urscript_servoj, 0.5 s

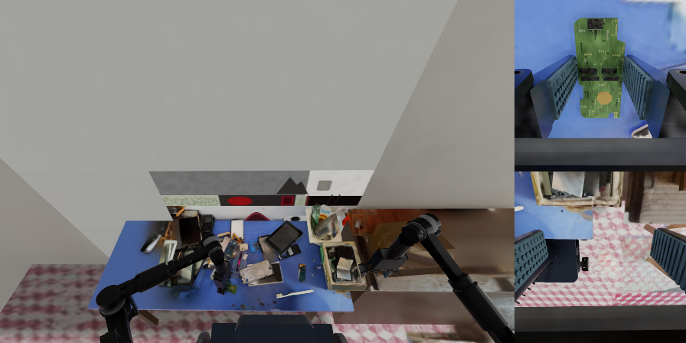R joints 20 6 -110 100 107 27, 322 -433 255, 0 2 -100, 2 -100 -2, 84. L joints 15 55 -92 103 -82 49, 357 206 14, 0 1 -100, 95 -30 0, 41. Camera -53 25 1278, 69 2 -72, 1 -100 -2
servoj([0.3421, 0.1089, -1.9277, 1.7404, 1.8676, 0.4750]) # right
rq_move(0) # right
servoj([0.2604, 0.9535, -1.6121, 1.7943, -1.4357, 0.8615]) # left
rq_move(131) # left

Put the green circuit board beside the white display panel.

servoj([0.2641, 1.2113, -1.5198, 1.9628, -1.6463, 0.7047]) # left
rq_move(144) # left
